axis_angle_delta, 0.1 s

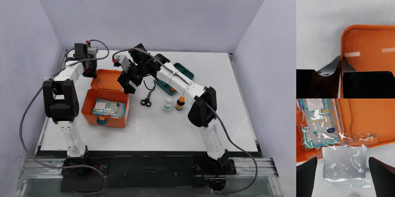R 358 108 191, 18 65 -74, 95 -30 -3, 82. L 484 309 104, 58 -11 -81, -10 -99 6, 2. Camera -185 39 940, 52 -3 -85, -1 -100 3

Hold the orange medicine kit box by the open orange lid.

right position: -3.7 6.0 1.2; rotation: 0.67 -0.41 0.62 8.2; gripper: 6.8
left position: 0.0 0.0 0.0; gripper: 0.0
